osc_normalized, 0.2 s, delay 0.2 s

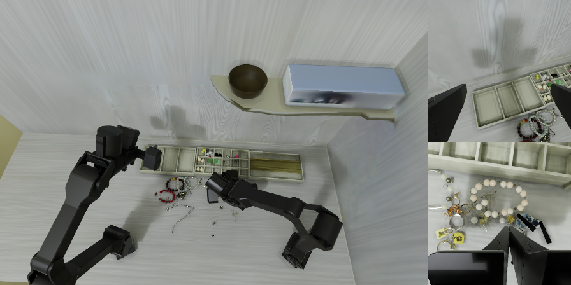R 220 -80 36, 41 -2 -91, 10 -99 6, 0. L 281 226 295, 75 -23 -62, -30 -95 -1, 86. Camera -91 -5 986, 49 0 -87, 4 -100 2

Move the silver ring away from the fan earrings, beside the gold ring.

[-0.032, 0.040, 0.001, -0.011, 0.002, 0.037, 1.00, 0.000, 0.000, 0.000, 0.000, 0.000, 0.000, -1.00]
